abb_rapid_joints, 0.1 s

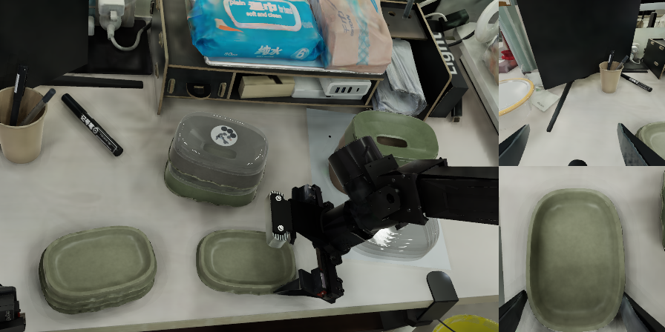R joints 22 104 56 -23 -27 -56, 307 -92 15, 7 53 -85, 99 -13 0, 87. L joints 1 2 1 -5 -6 2, 244 328 142, 98 13 -13, 12 -99 -4, 88. Camera -105 192 772, 59 -27 -76, -17 -96 21
T_ROB_R: MoveAbsJ [21.7,103.9,56.4,-23.3,-27.1,-56.0], vmax, fine, tool0;
T_ROB_R: g_MoveTo 87.0;
T_ROB_L: MoveAbsJ [0.7,1.5,0.9,-4.8,-6.2,2.3], vmax, fine, tool0;
T_ROB_L: g_MoveTo 87.8;

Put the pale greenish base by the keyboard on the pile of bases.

T_ROB_R: MoveAbsJ [21.6,103.8,56.5,-23.1,-27.0,-56.1], vmax, fine, tool0;
T_ROB_R: g_MoveTo 74.2;
